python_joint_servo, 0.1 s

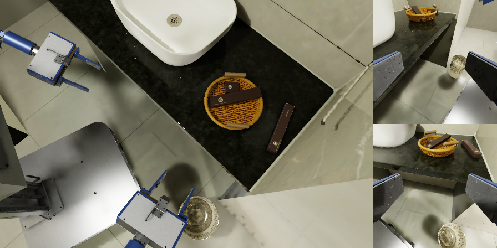R joints -125 47 117 -142 65 47 -12, 451 -292 110, 77 44 -47, 50 -87 0, 86. L joints -50 -52 134 -146 19 29 -15, 362 173 82, 61 -68 -42, -74 -67 0, 86. Torso joints 489. Base. Camera 446 -355 820, 16 28 -95, 87 -49 0
right.servo_j([-2.178, 0.822, 2.046, -2.477, 1.126, 0.828, -0.213])
right.gripper.move(0.086)
left.servo_j([-0.873, -0.900, 2.338, -2.551, 0.337, 0.501, -0.260])
left.gripper.move(0.086)
torso.move(0.489)
base.move(0.000, 0.000, 0.000)

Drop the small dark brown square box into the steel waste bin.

base.move(0.008, 0.001, 0.020)
